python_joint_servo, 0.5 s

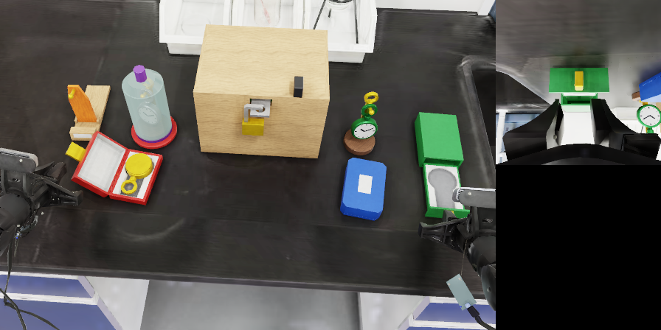R joints -9 108 -45 -19 -18 14, 446 -357 62, 79 -4 -61, 5 100 0, 25. L joints 18 122 -55 39 -40 -20, 504 377 56, 89 -14 -43, 15 99 0, 0. Camera 17 -17 816, 56 4 -82, 7 -100 0
right.servo_j([-0.160, 1.881, -0.789, -0.326, -0.321, 0.249])
right.gripper.move(0.025)
left.servo_j([0.319, 2.128, -0.965, 0.687, -0.704, -0.349])
left.gripper.move(0.000)

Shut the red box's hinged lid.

left.servo_j([0.319, 2.121, -0.966, 0.679, -0.711, -0.353])
